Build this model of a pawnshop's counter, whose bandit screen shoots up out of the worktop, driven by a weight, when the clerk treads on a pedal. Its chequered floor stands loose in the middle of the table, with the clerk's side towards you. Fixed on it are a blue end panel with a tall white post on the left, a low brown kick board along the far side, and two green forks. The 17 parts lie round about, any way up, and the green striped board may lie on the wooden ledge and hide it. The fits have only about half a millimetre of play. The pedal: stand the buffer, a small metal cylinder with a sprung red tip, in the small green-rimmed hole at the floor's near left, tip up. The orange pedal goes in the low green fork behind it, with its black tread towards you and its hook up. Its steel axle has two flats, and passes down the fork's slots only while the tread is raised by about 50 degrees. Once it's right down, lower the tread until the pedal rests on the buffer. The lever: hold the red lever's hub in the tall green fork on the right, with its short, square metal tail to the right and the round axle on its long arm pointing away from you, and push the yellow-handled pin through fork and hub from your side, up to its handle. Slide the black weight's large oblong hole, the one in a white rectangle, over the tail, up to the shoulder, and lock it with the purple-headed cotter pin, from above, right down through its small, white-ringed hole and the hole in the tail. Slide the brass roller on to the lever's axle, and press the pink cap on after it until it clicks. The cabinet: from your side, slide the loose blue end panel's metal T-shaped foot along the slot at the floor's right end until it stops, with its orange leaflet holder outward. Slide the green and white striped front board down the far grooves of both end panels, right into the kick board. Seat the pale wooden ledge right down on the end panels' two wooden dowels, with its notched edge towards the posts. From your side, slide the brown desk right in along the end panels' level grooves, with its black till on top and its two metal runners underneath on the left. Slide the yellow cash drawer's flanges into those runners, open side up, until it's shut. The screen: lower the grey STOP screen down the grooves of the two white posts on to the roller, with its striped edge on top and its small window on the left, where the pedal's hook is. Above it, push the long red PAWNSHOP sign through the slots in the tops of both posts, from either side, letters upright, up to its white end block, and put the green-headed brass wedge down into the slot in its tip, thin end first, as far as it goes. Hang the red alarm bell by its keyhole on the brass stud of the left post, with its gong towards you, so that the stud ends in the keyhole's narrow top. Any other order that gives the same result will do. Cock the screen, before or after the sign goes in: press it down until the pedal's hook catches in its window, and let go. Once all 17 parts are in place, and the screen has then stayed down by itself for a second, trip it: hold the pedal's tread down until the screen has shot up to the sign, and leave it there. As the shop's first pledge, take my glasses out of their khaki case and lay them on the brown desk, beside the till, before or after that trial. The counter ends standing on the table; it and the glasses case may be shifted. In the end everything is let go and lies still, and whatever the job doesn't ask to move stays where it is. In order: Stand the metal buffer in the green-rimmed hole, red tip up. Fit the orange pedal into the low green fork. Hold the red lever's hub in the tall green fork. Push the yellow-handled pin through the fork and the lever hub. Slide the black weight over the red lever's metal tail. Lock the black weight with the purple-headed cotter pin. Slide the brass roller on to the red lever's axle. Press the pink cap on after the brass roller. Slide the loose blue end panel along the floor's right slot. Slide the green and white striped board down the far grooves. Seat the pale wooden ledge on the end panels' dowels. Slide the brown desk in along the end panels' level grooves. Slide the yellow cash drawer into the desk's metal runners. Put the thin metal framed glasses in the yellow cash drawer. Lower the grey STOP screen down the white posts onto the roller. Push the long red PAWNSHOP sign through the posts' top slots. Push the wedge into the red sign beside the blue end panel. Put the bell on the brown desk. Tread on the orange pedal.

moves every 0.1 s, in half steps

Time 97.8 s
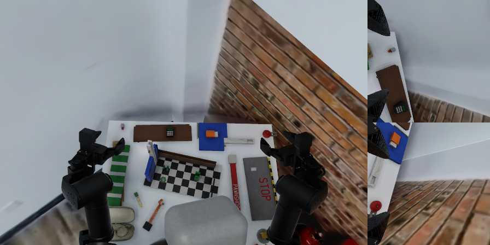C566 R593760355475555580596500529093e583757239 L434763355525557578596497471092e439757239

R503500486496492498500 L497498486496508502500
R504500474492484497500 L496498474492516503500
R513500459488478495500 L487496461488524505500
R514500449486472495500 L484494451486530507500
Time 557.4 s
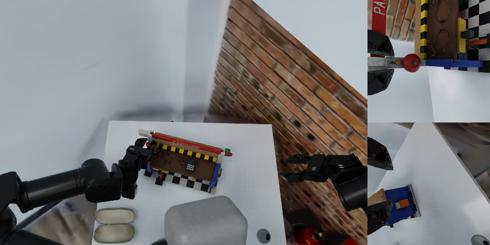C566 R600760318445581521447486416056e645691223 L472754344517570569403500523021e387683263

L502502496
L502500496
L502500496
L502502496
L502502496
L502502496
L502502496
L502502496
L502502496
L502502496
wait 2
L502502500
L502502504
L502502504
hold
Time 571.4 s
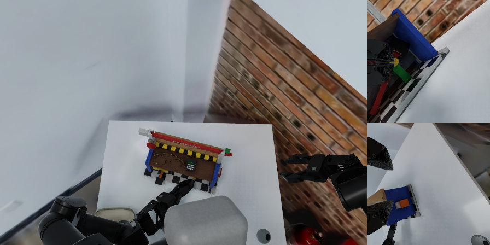C566 R600760318445581521447486416056e645691223 L515795314567530568436569534000e407730265

L449502482477500520500
L437502489472498524500
L435494493472498524500
L433494495472496524500
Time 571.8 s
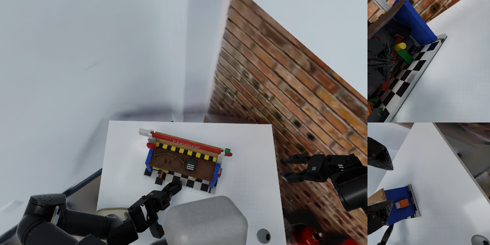C566 R600760318445581521447486416056e645691223 L504796313560552561425563521000e396717264

L436494497472498524500
L436492499472498524500
L440490504474498524500
L450490504479500520500
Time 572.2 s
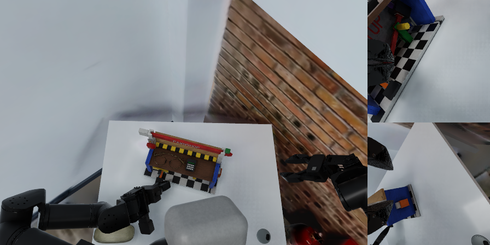C566 R600760318445581521447486416056e645691223 L489796313546575548413550506000e389703261

L460490505485500515500
L466498500487500513500
L476502498489500511500
L480506497491500509500
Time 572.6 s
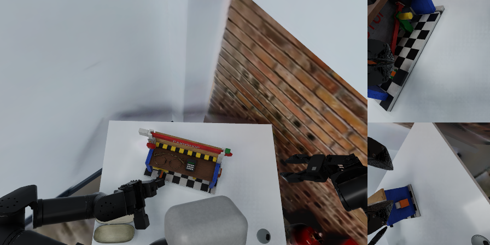C566 R600760318445581521447486416056e645691223 L483795314539582541409542502000e388698260

L482508497492500507500e497500492
L484508495492500505500e497502492
L485510493492500505500
L487512493494500504500
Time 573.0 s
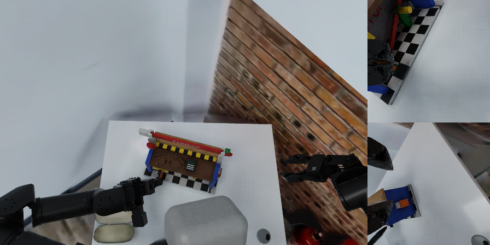C566 R600760318445581521447486416056e645691223 L481796314536585538408539500000e387698260

L488514495496500504500
L491514493496500504500
L495510490
L499506490
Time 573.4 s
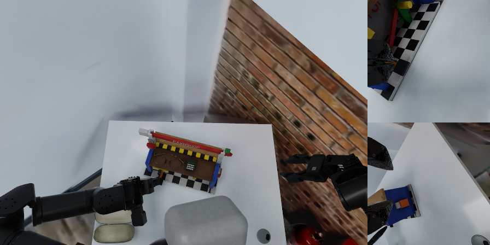C566 R600760318445581521447486416056e645691223 L479797315535586537407538499000e388698260

L499506490
L499506490
L499506490
L499506490
L499506490
L499506490
L499504492
L500502496
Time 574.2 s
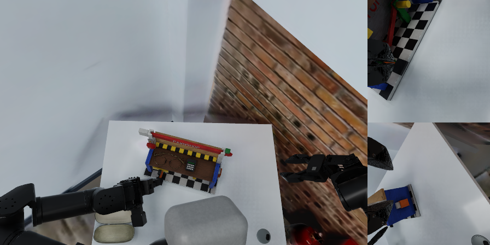C566 R600760318445581521447486416056e645691223 L479798314534587536407537499000e388698260

L500502496
L500502496
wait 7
L500512500498502498500
L500522500
L498522502
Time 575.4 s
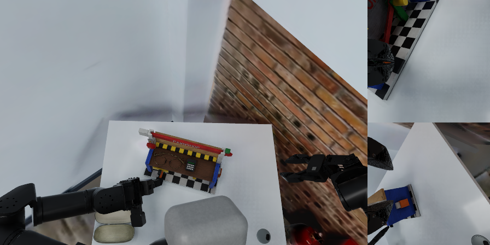C566 R600760318445581521447486416056e645691223 L479800313535587535408538499000e388699261

L502518502
L500516502
L500516502
L500514502500502500500
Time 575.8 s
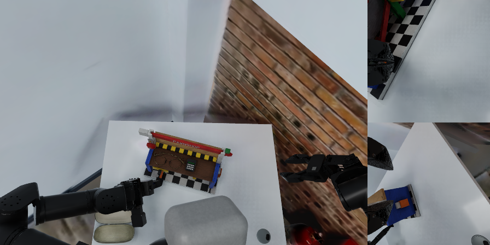C566 R600760318445581521447486416056e645691223 L479803313536587535408538500000e389700262

L500514502
L498514502
L500516500
L500510502
